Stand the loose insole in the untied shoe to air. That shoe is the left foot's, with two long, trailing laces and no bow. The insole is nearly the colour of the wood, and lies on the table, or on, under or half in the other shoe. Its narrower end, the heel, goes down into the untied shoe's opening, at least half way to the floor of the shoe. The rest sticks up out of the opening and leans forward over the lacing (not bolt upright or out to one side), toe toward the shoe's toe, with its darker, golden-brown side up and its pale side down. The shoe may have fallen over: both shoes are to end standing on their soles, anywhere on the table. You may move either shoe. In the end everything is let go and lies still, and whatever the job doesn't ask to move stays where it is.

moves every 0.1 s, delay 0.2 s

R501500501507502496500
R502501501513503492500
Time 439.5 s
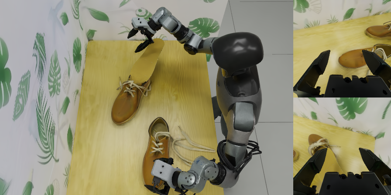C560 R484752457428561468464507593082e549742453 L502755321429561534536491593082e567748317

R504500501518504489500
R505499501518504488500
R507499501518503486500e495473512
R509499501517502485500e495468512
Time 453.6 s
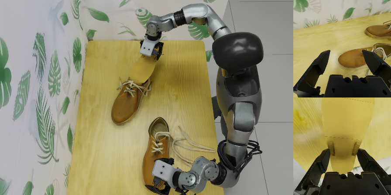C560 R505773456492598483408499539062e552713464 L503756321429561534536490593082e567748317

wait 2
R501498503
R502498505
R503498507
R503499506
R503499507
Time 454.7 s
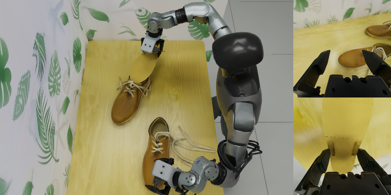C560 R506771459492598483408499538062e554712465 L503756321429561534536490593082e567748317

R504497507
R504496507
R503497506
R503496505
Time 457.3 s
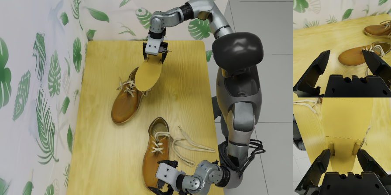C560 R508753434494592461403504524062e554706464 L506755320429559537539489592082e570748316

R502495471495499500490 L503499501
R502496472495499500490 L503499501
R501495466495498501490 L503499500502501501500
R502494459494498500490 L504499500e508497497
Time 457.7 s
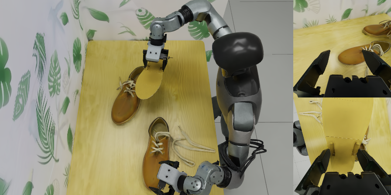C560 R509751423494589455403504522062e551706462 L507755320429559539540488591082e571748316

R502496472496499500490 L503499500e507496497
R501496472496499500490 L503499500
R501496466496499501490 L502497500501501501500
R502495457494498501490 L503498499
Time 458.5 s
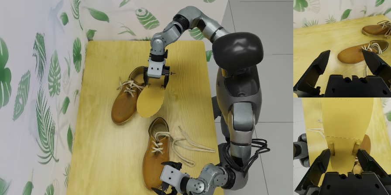C560 R509748400495584446402505517062e542707455 L509755319429558540540487591082e574748316

R500495459494500501490e482512476 L504499500
R500495459494500501490e483513474 L504499500501502500500
R500496459494500501490 L505499500
R498497475496501501490 L503499500
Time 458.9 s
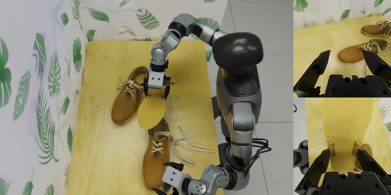C560 R510747386495580441401505515062e536710448 L510755318429557541541487590082e576748316

R500498474496501501490 L503498499501501501500
R500498468495500502490 L503499499
R502498458494499502490 L504499499502501501500e509496498
R499496473496500502490 L503500500e508496497
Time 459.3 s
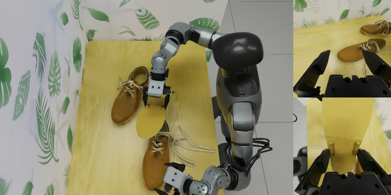C560 R509747375494577437401504515062e532713440 L511754318429556542543487589082e577748315

R499496472495500502490 L503498500
R500497467493500502490 L502496500501502502500
R501498461492500502490 L503498499
R499498472494500502490 L503498500
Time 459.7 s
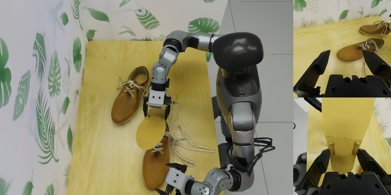C560 R510747364493573432401504515062e530716433 L512755318429555544543485589082e579747315

R498500478496501503490 L503499500
R499500479496500503490 L503499500502501500500
R501501479496500503490 L502499500
R499501483497500502490 L502499500502502501500
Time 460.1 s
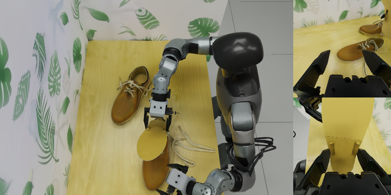C560 R510747354492569428401504515062e529718426 L513754317429555544544485589082e580747315

R501501486497500502490 L502500500
R501502488e501508490 L502500500
R502501489
R501500490498500501490 L502500500e505496498
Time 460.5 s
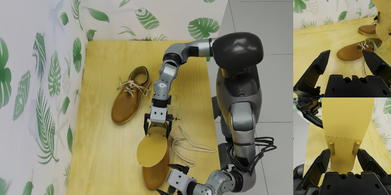C560 R509747348490566425401503515062e529720422 L513754317429553546546485588082e580747315

R500500491 Le505495498
R502500490
R502500492 L499498500
R502499495
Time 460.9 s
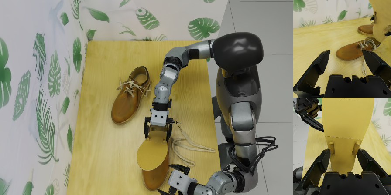C560 R509748345489564424401502516062e530721419 L514754317430553547546484587082e582746315

R503498497
R503498497
R503498497
R503498498
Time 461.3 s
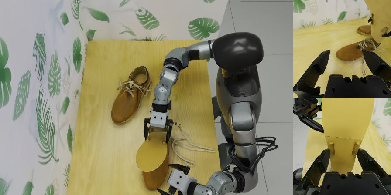C560 R509748344489564424401503516062e530722418 L514754318429553547546484587082e582746314

R502499498
R501500499
R500500499
hold
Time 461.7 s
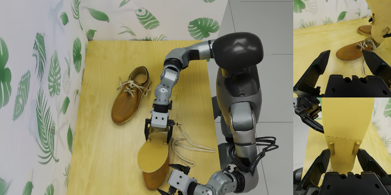C560 R510748343489564424401502515062e530722418 L514754318429553547546484587082e582746314

hold
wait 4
R501504505498500502490
R503509509496499503490
R505514513496499503490
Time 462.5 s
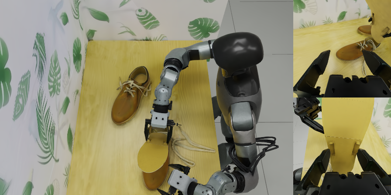C560 R510748343489564424401502515062e530722419 L514754318429553547546484587082e582746314

R504517514498499502490
R504519515
R504520516
R504521516
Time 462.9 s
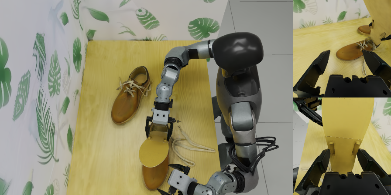C560 R510753348488561422401500515062e531728425 L514754318429553547546484587082e582746314

R505520516
R505520516
R505520515
R504513509
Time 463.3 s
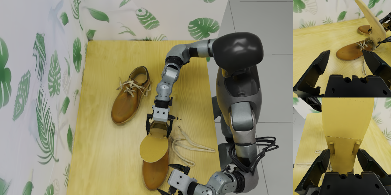C560 R511761355487561422401499516062e533732431 L514754318429553547546484587082e582746314

R504512507
R504512508
R504514509
R503508505
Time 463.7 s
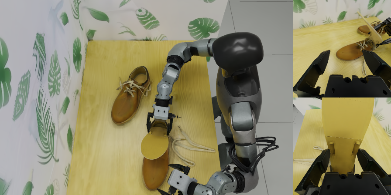C560 R511766359487561422401499515062e535735435 L514754318429553547546484587082e582746314

R503507504
R503507505
R503509506
R503508505
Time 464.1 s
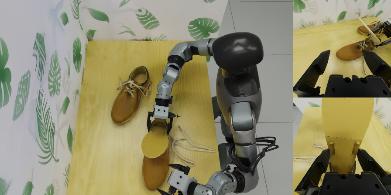C560 R512769361487561422401499515062e536736437 L514754318429553547546484587082e582746314

R503508505
R503508504
R503506503
R503505503
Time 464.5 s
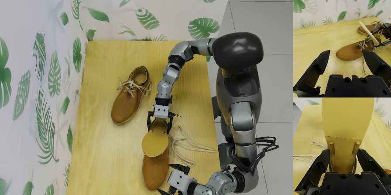C560 R512771362487561422401498515062e537737439 L514754318429553547546484587082e582746314

R502503503
R502502502
R503502501
R502502501
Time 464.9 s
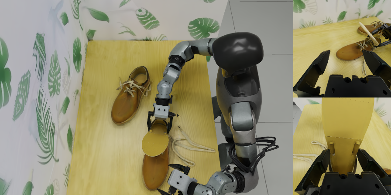C560 R512772363487560421401498515062e538738439 L514754318429553547546484587082e582746314

R502502501
hold
hold
hold
hold
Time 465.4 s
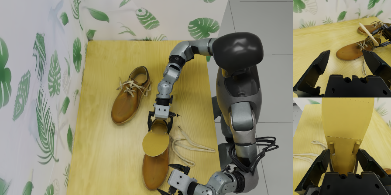C560 R513772363488560421401499515062e538738440 L514754318429553547546484587082e582746314

R500500500500500500522
R500500500500500500522
R500500500500500500518
hold
hold
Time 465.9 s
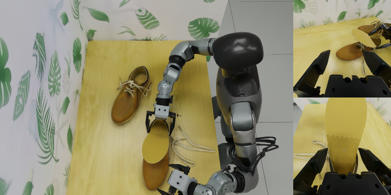C560 R513772363488561421401499515080e538738440 L514754318429553547546484587082e582746314

hold
hold
R501491510
R503483521
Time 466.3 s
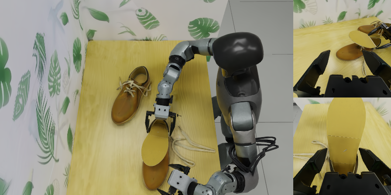C560 R513772363488561421401499515081e538738440 L514754318429553547546484587082e582746314

R506476527
R509474526
R507482515
R505491504
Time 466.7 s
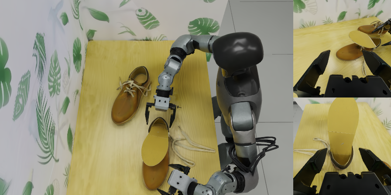C560 R513767371486561422401498516081e539735446 L514754318429553547546484587082e582746314

R503497498
hold
hold
hold
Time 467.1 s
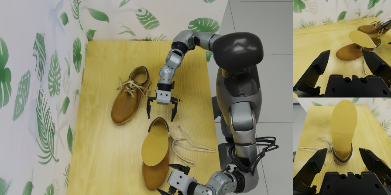C560 R514764374487561422401498515081e540733450 L514754318429553547546484587082e582746314

hold
hold
hold
hold
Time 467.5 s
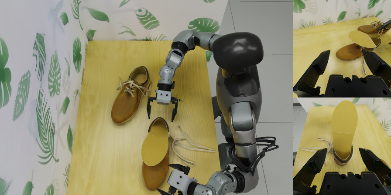C560 R514764374488560421401499514081e540733450 L514754318429553547546484587082e582746314

hold
hold
hold
hold
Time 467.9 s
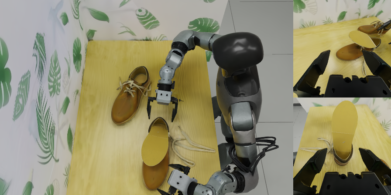C560 R514764374488560421401499514081e540733449 L514754318429553547546484587082e582746314

hold
hold
hold
hold
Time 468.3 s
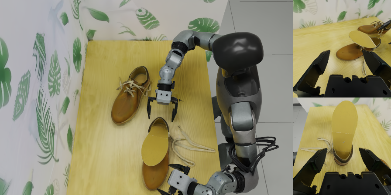C560 R514764374488560421401499515081e540733449 L514754318429553547546484587082e582746314

hold
hold
hold
hold
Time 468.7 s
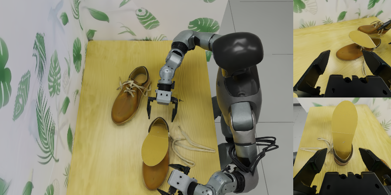C560 R514764374488560421401499515081e540733449 L514754318429553547546484587082e582746314

done
